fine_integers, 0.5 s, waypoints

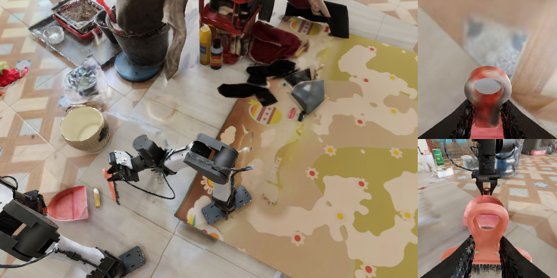R 270 105 162, 17 96 -22, 98 -18 -3, 28. L 316 392 57, -2 -1 -100, 98 -18 -1, 31. Camera -185 -43 1027, 42 -24 -88, -50 -87 0
27034,10458,16168,-15318,-12450,-11904,2827,31630,39178,5710,-24120,-20110,310,3087

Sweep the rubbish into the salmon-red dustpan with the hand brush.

27089,10663,17112,-15005,-12479,-12125,0,31718,39091,5578,-24107,-20099,303,0
